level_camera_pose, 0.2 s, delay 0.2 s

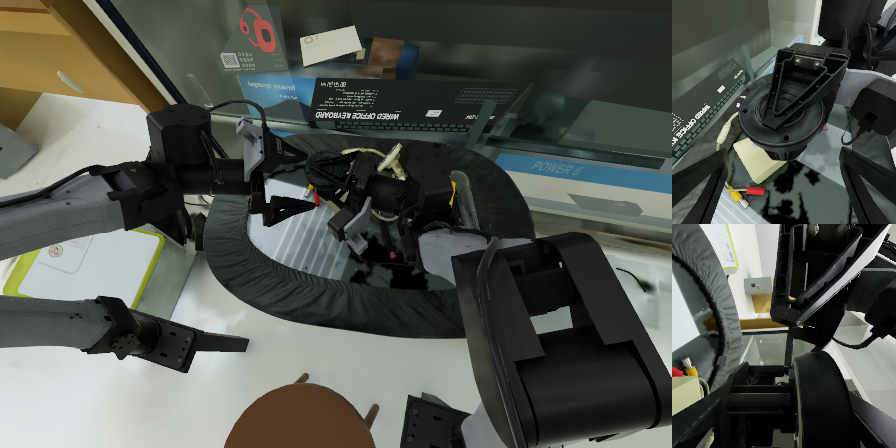R -80 444 276, -94 3 35, 0 -100 7, 60. L -112 433 270, 89 43 15, 17 0 -99, 97. Camera 612, -12 91 39, 99 13 0
R480611319406503535500400507060 L472608318589543515517500401097

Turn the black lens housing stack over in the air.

R480610318406502534522428566019 L468608316580559514517499402098
